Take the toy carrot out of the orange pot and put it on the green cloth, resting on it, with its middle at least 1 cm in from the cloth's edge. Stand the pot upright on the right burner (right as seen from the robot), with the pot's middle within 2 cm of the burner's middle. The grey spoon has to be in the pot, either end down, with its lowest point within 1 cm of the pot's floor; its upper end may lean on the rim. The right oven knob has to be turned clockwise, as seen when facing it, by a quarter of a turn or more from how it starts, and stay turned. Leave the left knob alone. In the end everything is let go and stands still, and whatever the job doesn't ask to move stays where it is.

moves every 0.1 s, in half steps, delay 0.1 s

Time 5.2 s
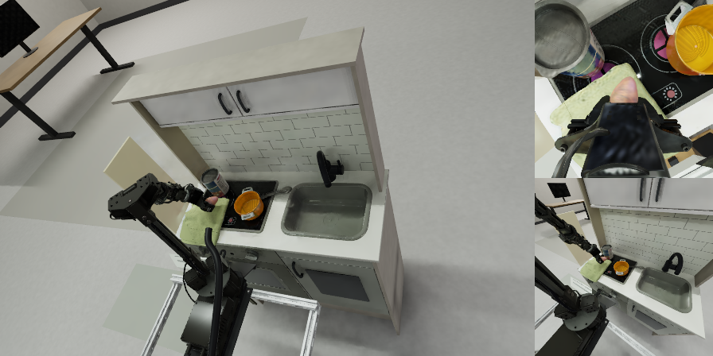C545 R380684402527593523433500575031

R503522495496500501517
R503512495498500502517
R501508496498500500513
R501508494
R501508494
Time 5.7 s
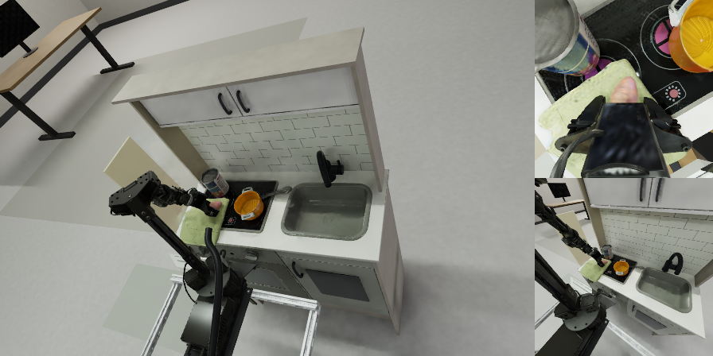C545 R380685402527594523434500575047

R501508494
R501506496
hold
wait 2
R492470498502498502500
R486438499
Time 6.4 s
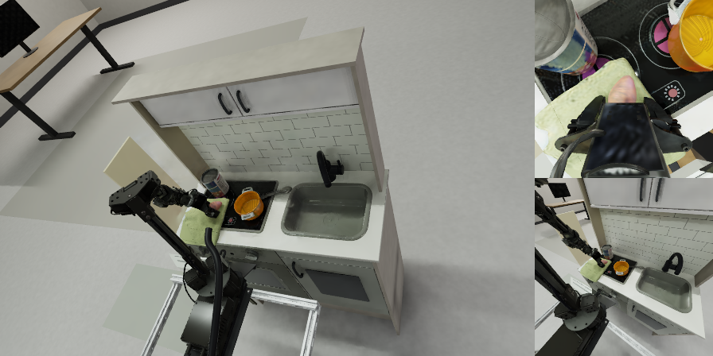C545 R380685402527594523433501574047

R504404499503506507500
R520390500502514509500
R567438509499530516493
R607492515496542522493
R631514520494550521490
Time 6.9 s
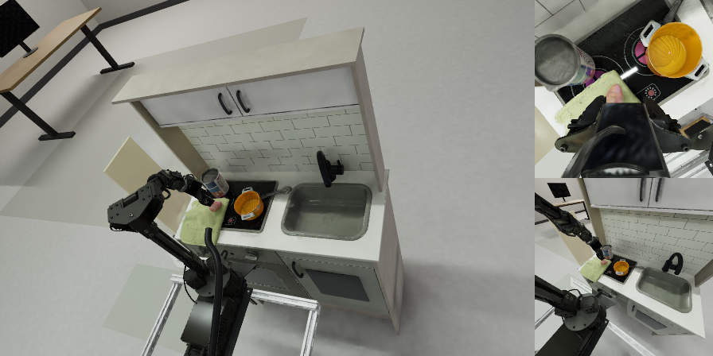C545 R391670402522596516445499584041

R628510523493550523494
R627512519491550523491
R629512515491550523494
R624522512489548522491
R619528515492544521494
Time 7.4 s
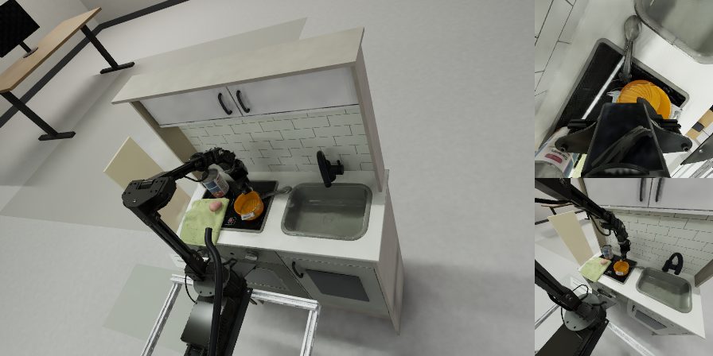C545 R422675406506600502484499599028

R570546508495526513500
R527560497497512505500
R500538500
R496514499
hold
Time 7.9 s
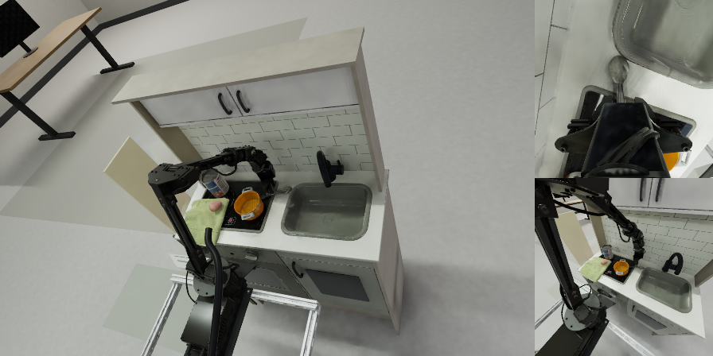C545 R431684406501600498495502600025

hold
hold
R493518503
R489536506
R488538500
R490530498
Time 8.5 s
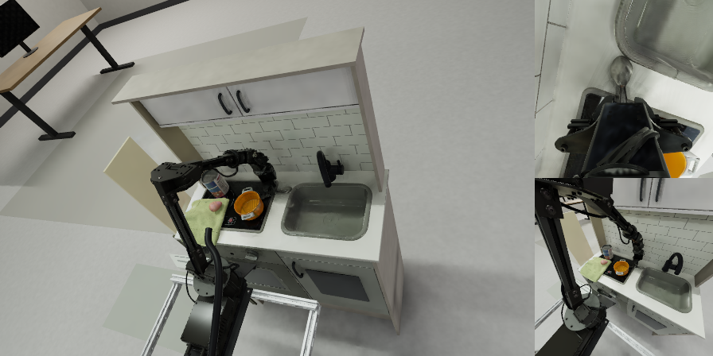C545 R430689407501600499495501600025

R496514501500498500475
R498506502500500500475
R498502500500500502488
R498502500500500502489
R498502500500500500489
hold
R507478504
R519454506503498496490
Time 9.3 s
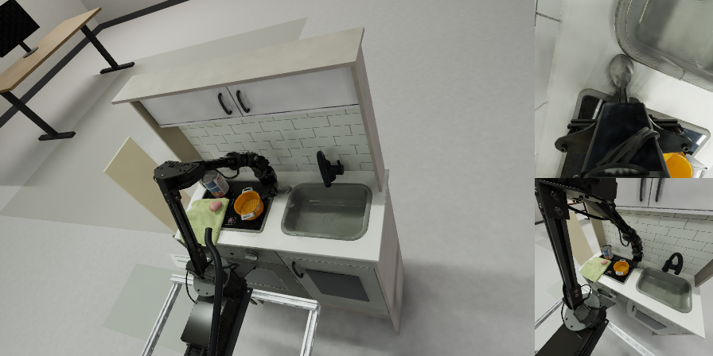C545 R430690407501600499495501600012

R519436506
R521422508
R517434505
R515448505
R511470504
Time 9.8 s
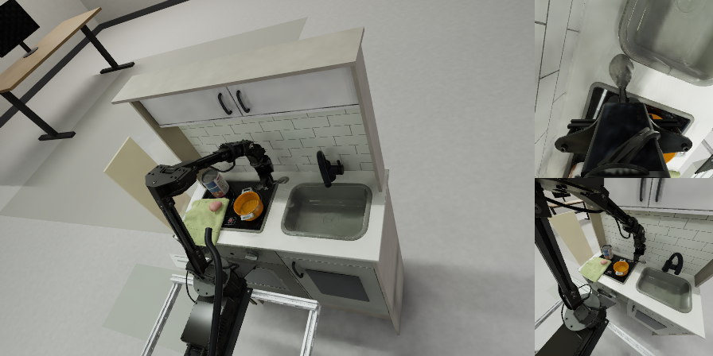C545 R432678408500600499495501600012

R507484504
R506492499
R506492499
R506490501
R506492499
R504492501
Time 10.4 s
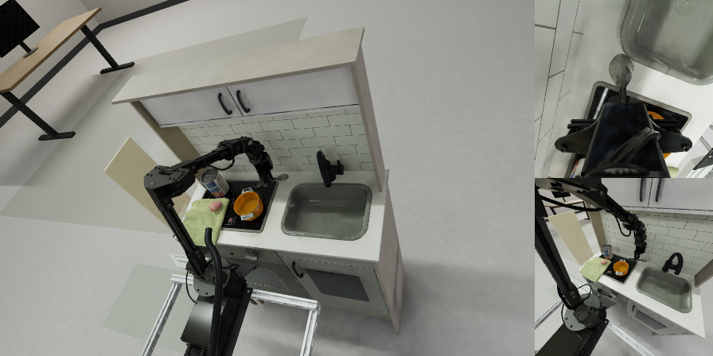C545 R432676408501600500495500600012

R504496501
hold
hold
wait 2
R474494497506528513490
R450490494513554527490
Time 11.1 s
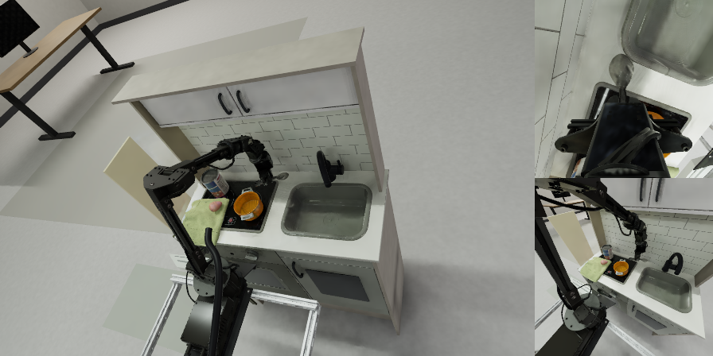C545 R432675409500600502500498600012

R426480492521572537490
R416480490522578543490
R418474492524582543490
R422474491522584541490
R432498484519572536490
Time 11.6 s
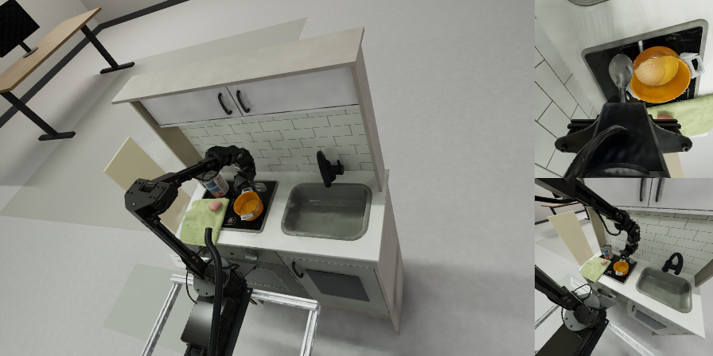C545 R414669407475592531568494573012

R445522479518560532490
R477556471505534517490
R502574468497510504490
R511560478
R506544481493504503490
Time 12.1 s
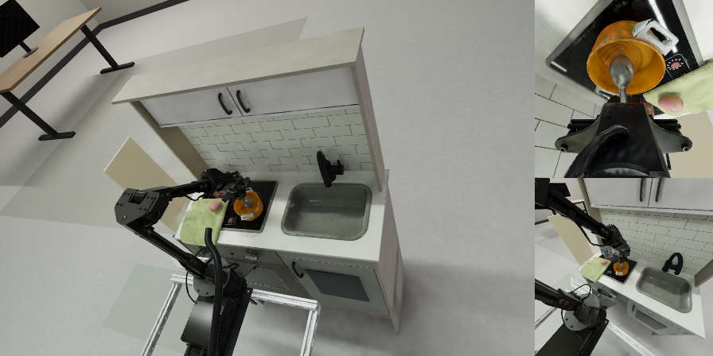C545 R408678402473585545584499554012

R502522490496504501514
R500514492496504501513
R501508496498504502510
R499508496
R499508494
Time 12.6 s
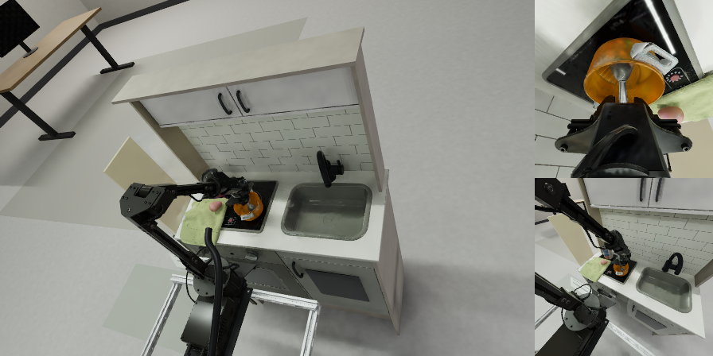C545 R409680402472585545584499554024

R499506496
R499506496
R500504498
hold
hold
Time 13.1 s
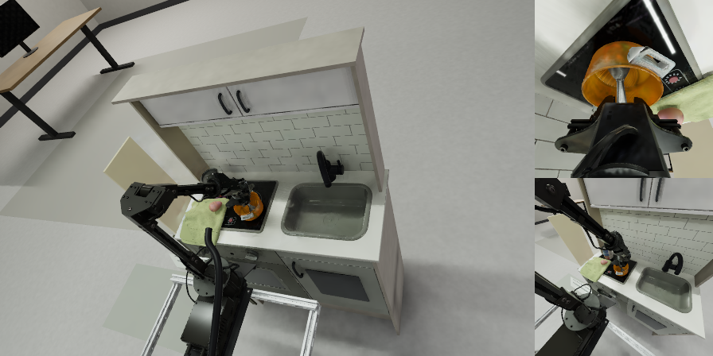C545 R408681401472585544585500553024

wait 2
R504468499502500498500
R507438497
R498442487491498486500
R487462483479496473500
R475490481468496467500
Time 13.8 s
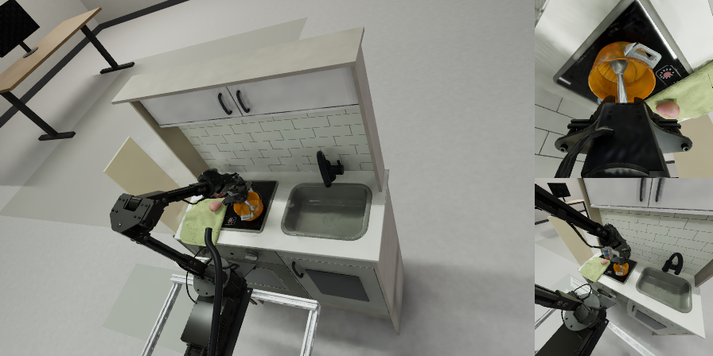C545 R409674397481591536587498549024

R471506480460496466500
R471512480458496463500
R473512480459498461500
R482506490476496477500
R489500502493494493500
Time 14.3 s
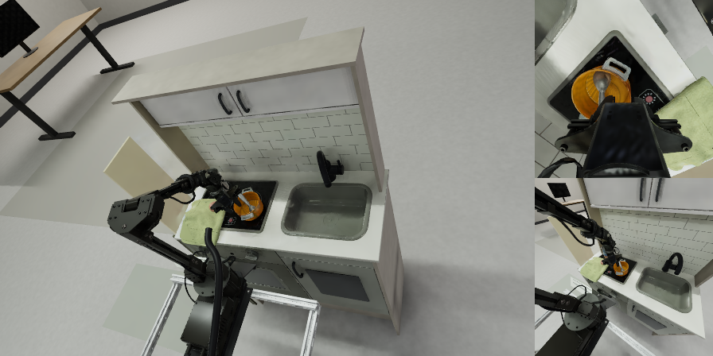C545 R403677391509600504585490551024

R499494504
R501494504
R501494504
R501494504
R502496502
hold
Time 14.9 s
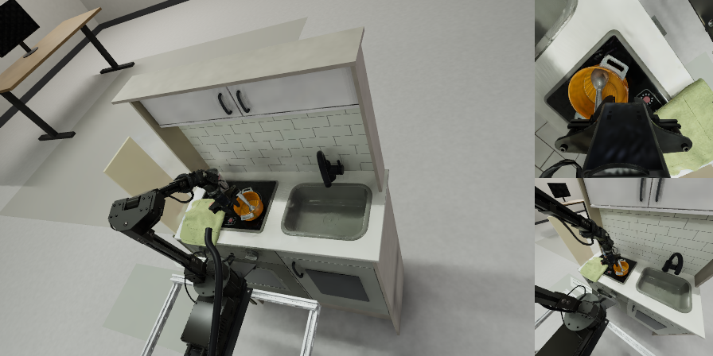C545 R404677392510599504585489552024

hold
R503526496
R505552493500502500500
R505552493
R504540489
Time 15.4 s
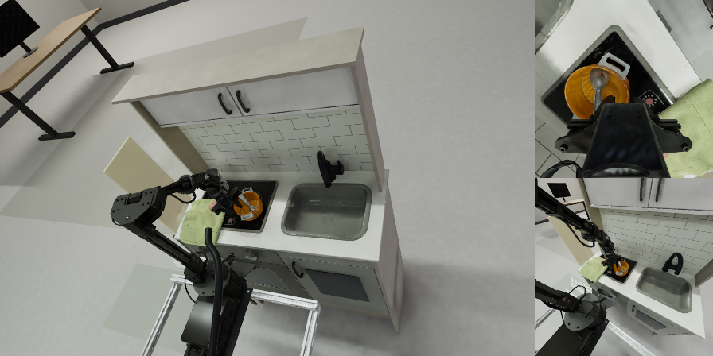C545 R404683392510599505585489552024

R503520495500502502477
R503510495500502502477
R503504495500502500488
R503504496
R501504496
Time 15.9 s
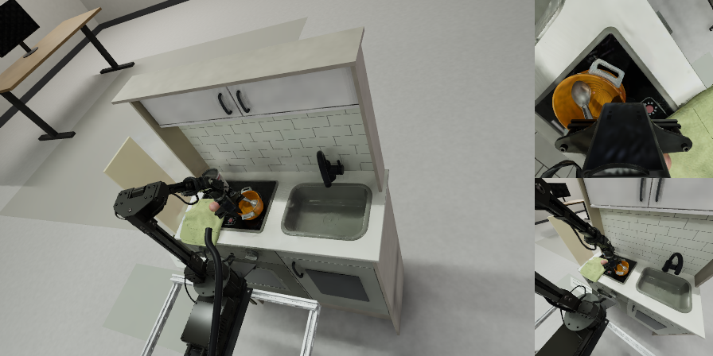C545 R404685392510599505585489552004

R501504496
R500486500501500504497
R499468506501500506497
R501464506501500506497
R499466506501500506497
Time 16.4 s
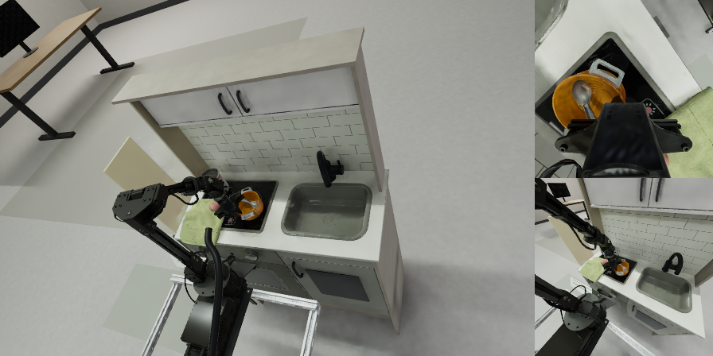C545 R404682391508600503585491552004

R499478506
R499488506
R499492506
R499492506
R499494506
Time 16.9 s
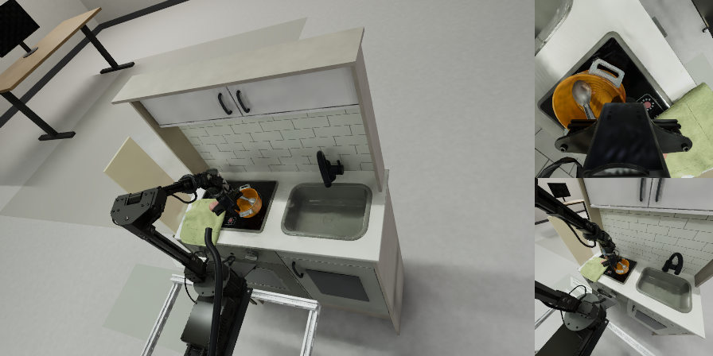C545 R404680391507600503585492552004

R499496504
hold
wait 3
R488504518
R479508533496498497497
R475518542498498498497
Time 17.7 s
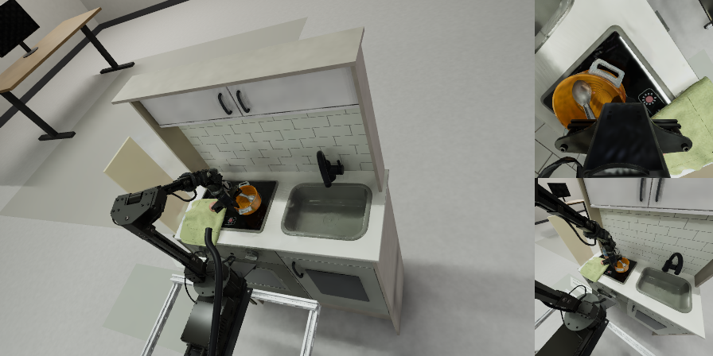C545 R403679395506600505585492552004

R475530542
R486534518
R494534499498498500497
R500522492
R499512494
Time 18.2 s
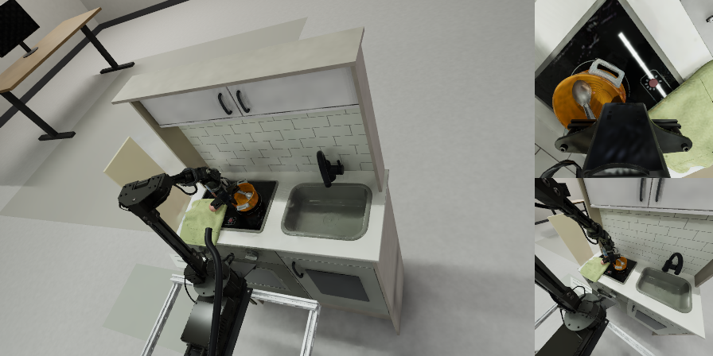C545 R400684400506600504585493552004

R499508494
R501506496
R499506496
R499506496
R499506496
R498504498
R500504498
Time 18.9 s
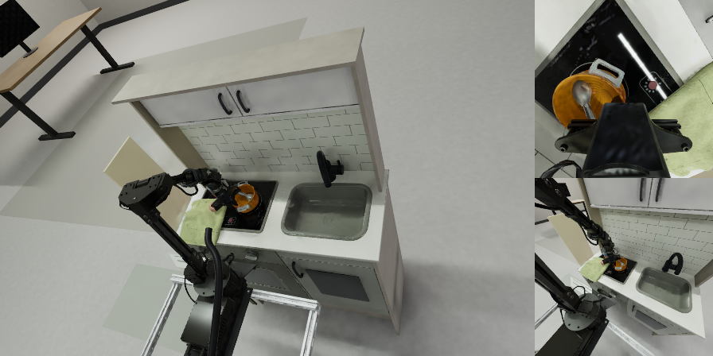C545 R400684400506600504585493552004

hold
R500502498
R500502498
R500502498498500500521
R500500498498500500521
R496466501502500500520
R492428509506500501507
R511416486490512508508
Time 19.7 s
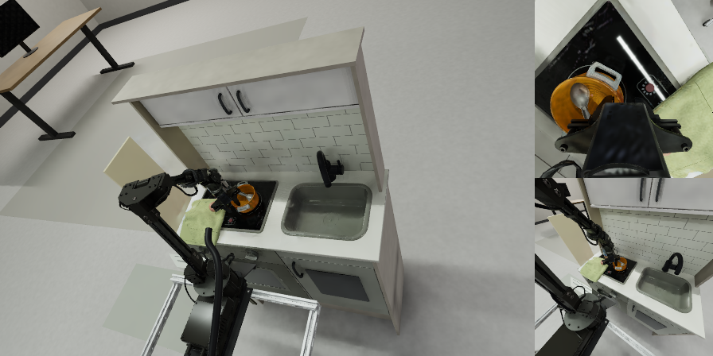C545 R399681398506600501585494552028

R532420463475524515505
R551466429452538527512
R559508408440546537509
R556522403440548543517
R548520410448548549513
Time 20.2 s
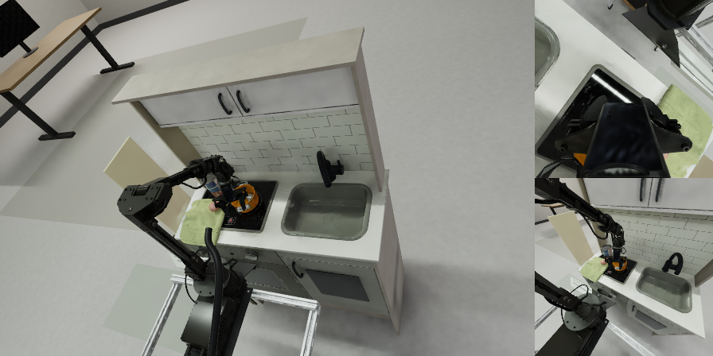C545 R410675380480591463593529521046

R539520408455556560510
R534522401458566569500
R522522419473562564500
R512520441488554553500
R504518458500548543500
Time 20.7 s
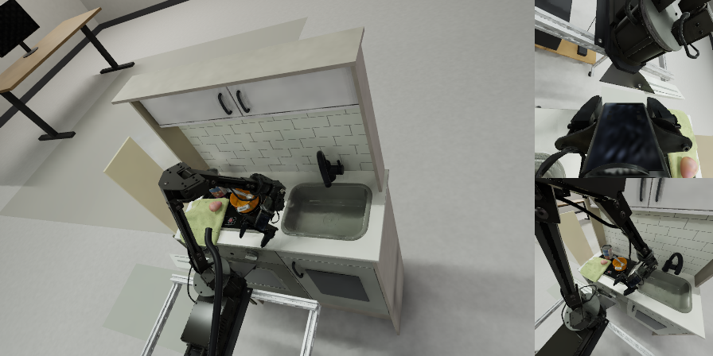C545 R418681359424554463565569468055

R499520465504548540500
R497524473512550533500
R494530478515552527500
R492536488518552520500
R491538496522554514500
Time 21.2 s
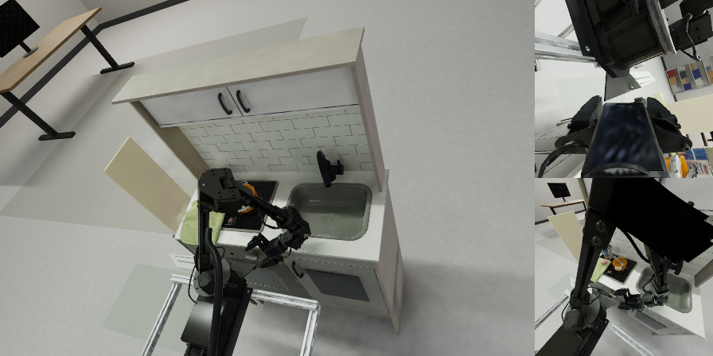C545 R416688353405531502527586456055

R491546504525548499500
R494554511525544485500
R495556515521530476500
R497558516518518471500
R495554517514510470500
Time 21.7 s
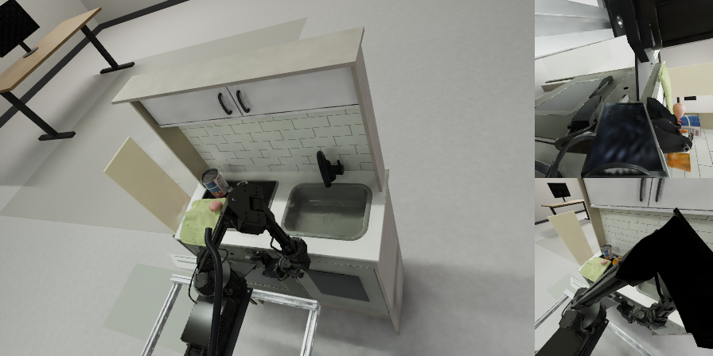C545 R414702355415540536529590468055

R493552517510506471500
R496528509505504483500
R499508504
R505500503
R505500503
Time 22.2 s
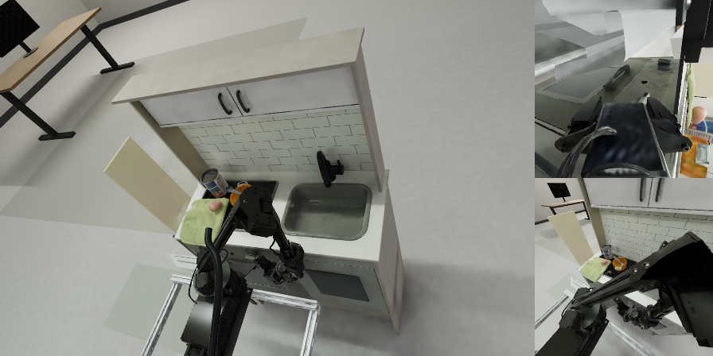C545 R412708357422548540538587470055

R505500503
R505500503
R505500503
hold
hold
hold
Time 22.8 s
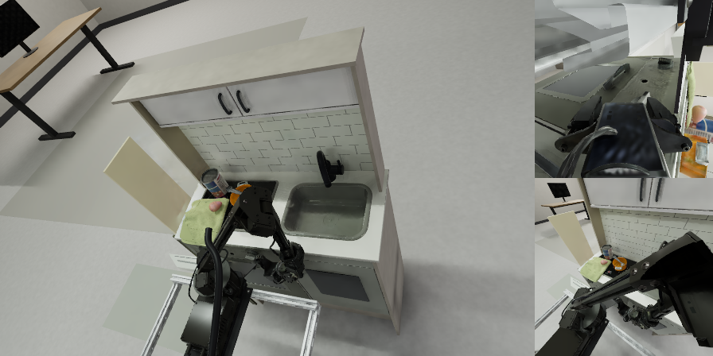C545 R413708357422548541538587470055

R493504503
R485508505
R495518505
R505526505500498500500
R505528503
R505530503
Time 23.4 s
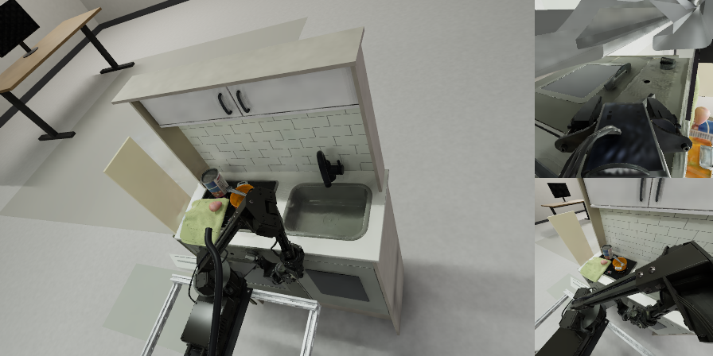C545 R412711358422547541539588473055

R499530504
R495528505
R480520506
R472514507497498504500
R468504506
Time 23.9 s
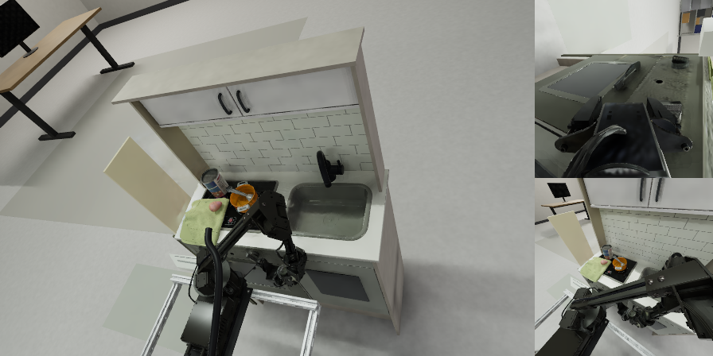C545 R410717359424550542541587471055

R468498508
R475496505
R481494502
R485492501
R487494502
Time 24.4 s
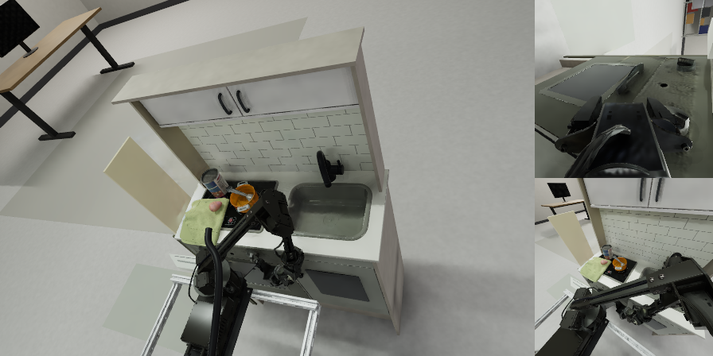C545 R408719360425551541542586470055

R487494502
R485492501
R490494500
R492494500
R494494501
R496496501
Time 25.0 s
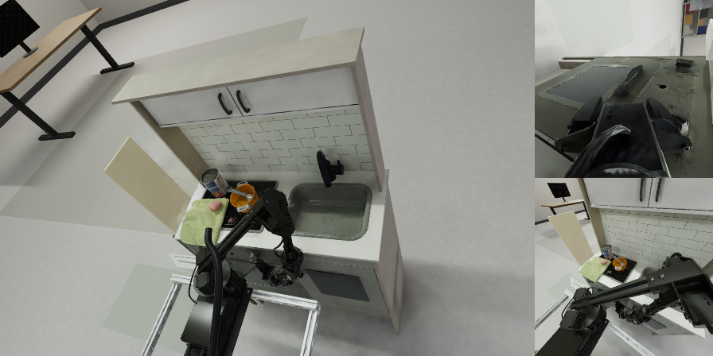C545 R406718360422549540540587470055

hold
R508504500
R508504500
R508504502
R506504501
R504502501
hold
R529500489500502498500
R557498479501502496500
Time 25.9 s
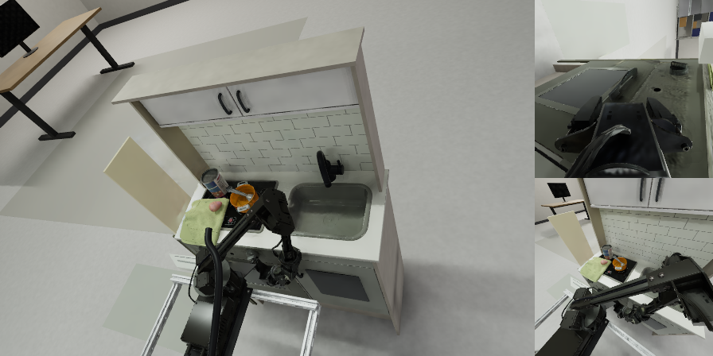C545 R406717360421547540537588471055

R571480473499502494500
R567464470499502494500
R556460472499500494500
R549466477497500493500
R529482485
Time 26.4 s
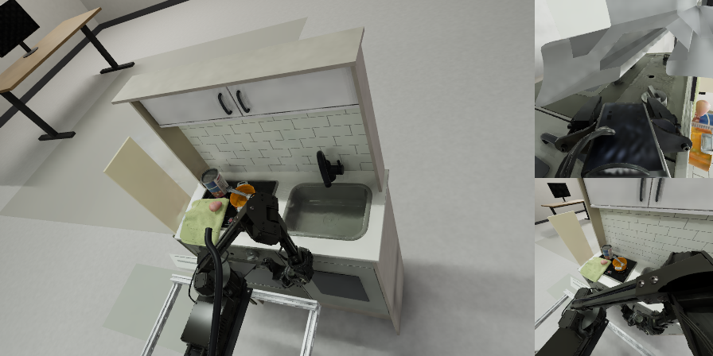C545 R420709354423548542538588470055

R514496493
R505502495
R505502495
R505502495
R503502496
R503500496
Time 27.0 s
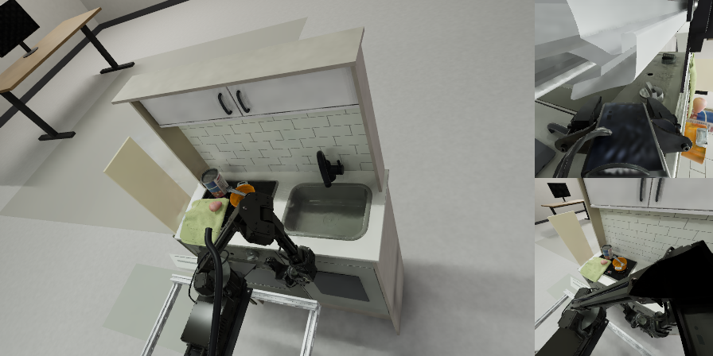C545 R421708353423549542539587470055

hold
hold
hold
hold
hold
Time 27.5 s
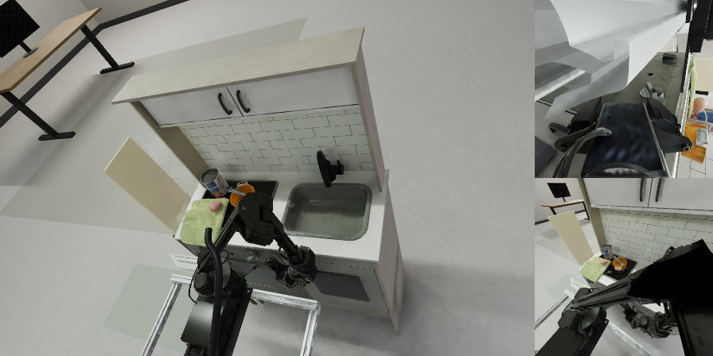C545 R421708353423549542539587470055

hold
hold
hold
hold
hold
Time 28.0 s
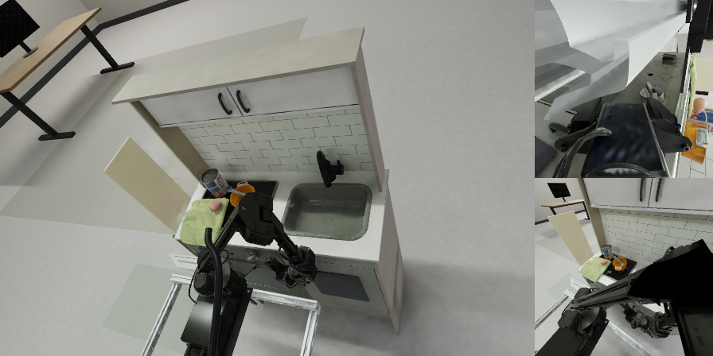C545 R421708353423549541539587470055

hold
hold
hold
hold
hold
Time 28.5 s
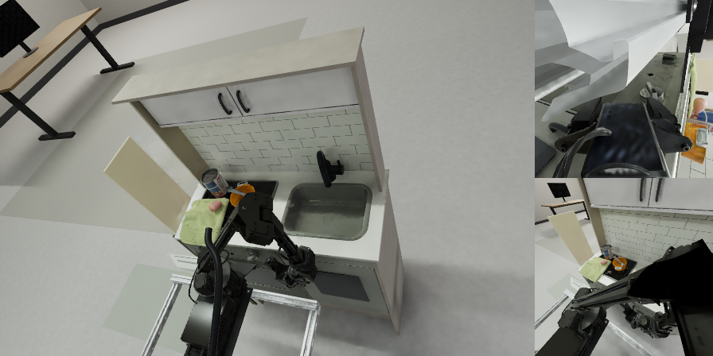C545 R421708353423549541539587470055

done
